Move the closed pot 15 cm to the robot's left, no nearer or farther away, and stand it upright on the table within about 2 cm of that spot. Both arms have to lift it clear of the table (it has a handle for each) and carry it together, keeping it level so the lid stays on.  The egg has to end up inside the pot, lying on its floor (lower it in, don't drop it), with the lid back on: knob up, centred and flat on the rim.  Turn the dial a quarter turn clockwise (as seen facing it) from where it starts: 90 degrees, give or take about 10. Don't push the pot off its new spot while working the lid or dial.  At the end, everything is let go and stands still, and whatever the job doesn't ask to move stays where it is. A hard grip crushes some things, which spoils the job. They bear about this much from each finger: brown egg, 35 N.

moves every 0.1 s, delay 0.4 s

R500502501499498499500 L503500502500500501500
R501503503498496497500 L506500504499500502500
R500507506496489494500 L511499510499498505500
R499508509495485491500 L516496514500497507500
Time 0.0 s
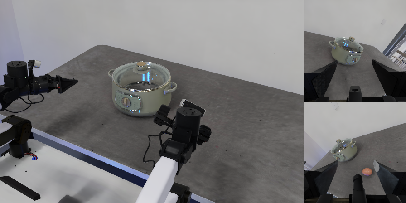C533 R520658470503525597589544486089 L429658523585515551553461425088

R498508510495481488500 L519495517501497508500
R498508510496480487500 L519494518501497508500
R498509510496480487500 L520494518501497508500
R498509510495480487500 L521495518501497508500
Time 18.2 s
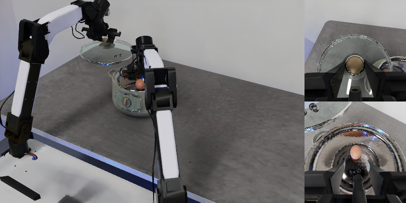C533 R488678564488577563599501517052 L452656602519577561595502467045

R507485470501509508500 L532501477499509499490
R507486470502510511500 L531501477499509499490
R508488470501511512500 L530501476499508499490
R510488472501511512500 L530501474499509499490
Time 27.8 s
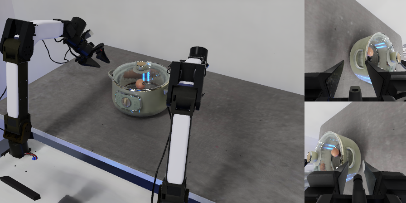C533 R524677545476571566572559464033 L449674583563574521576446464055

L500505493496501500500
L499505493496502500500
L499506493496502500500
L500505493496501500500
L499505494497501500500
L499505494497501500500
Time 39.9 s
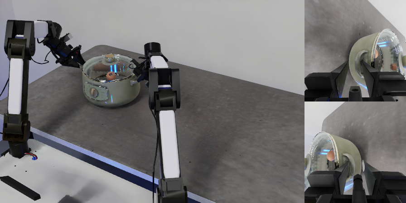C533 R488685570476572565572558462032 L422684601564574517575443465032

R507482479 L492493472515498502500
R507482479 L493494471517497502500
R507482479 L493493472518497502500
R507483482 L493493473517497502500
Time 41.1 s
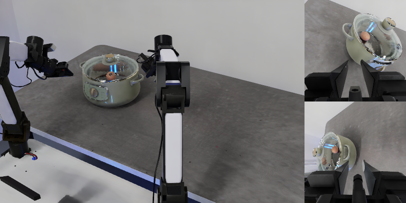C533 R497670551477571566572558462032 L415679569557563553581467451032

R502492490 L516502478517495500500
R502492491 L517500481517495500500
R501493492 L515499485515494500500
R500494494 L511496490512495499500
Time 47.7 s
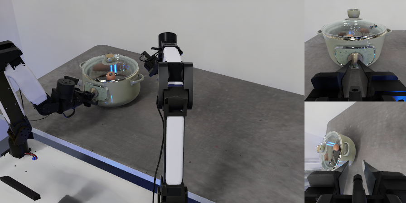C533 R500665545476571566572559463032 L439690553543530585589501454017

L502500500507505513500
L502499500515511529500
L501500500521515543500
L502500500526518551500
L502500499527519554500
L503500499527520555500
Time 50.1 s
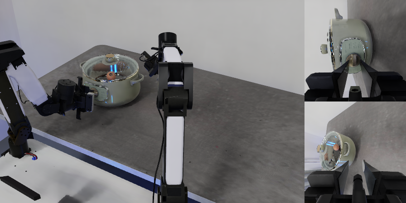C533 R500665545476571566572559463032 L440690553544529585489596473028

L498499498
L497498496
L495496491
L493495488
L491494487
L490493487
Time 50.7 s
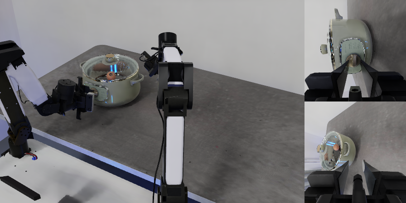C533 R500665545476571566572559463032 L439689552545529585490596472029

L491492488
L492493489
L493496492
L495496495
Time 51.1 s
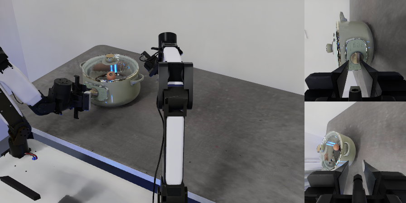C533 R500665545476571566572559463032 L438686548545528585491596473029

L497497498
L499498500
hold
hold
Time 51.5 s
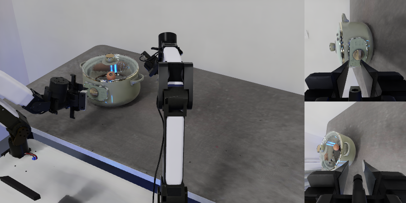C533 R500665545476571566572559463032 L436683545545529584490596473029

hold
hold
hold
hold
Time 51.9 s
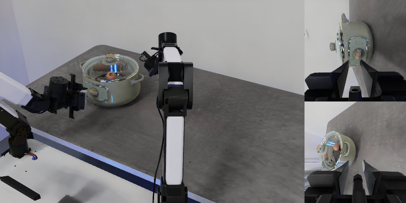C533 R500665545476571566572559463032 L435683544545530584489595472029

hold
hold
hold
hold
hold
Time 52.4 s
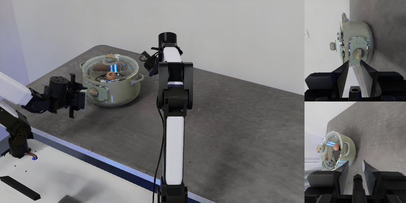C533 R500665545476571566572559463032 L435682544544529585490596472029

hold
hold
hold
hold
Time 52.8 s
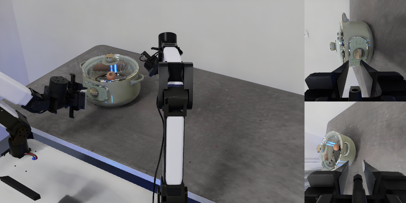C533 R500665545476571566572559463032 L435682544544529585490596472029

done
